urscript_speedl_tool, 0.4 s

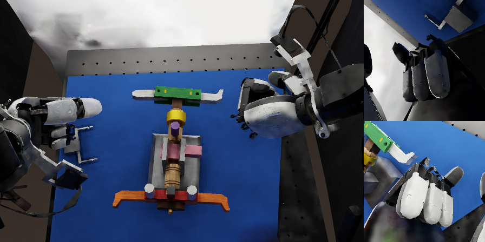R 157 615 393, 17 79 59, 82 -45 36, 24, tips 46 99 66, 49 48 71, 27 75 4, 40 74 -11, 54 71 -26. L -170 595 336, 63 1 78, -59 65 48, 34, tips 29 -106 72, 29 -47 75, 13 -73 13, 26 -76 -3, 41 -77 -15. Camera 684, 0 89 46, 100 0 0

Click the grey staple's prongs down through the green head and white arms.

speedl(in_tool([0.000, 0.000, 0.000, 0.00, 0.00, 0.00]), a=5) # right
rq_move(178) # right
set_thumb([0.000, 0.000, 0.000]) # right
set_index([0.000, 0.000, 0.000]) # right
set_middle([0.000, 0.000, 0.000]) # right
set_ring([0.000, 0.000, 0.000]) # right
set_little([0.000, 0.000, 0.000]) # right
speedl(in_tool([0.034, 0.012, -0.065, 0.42, 0.78, 0.95]), a=5) # left
rq_move(130) # left
set_thumb([-0.001, -0.005, 0.001]) # left
set_index([0.000, 0.005, 0.001]) # left
set_middle([0.000, 0.000, 0.000]) # left
set_ring([0.000, 0.000, 0.000]) # left
set_little([0.000, 0.000, 0.000]) # left
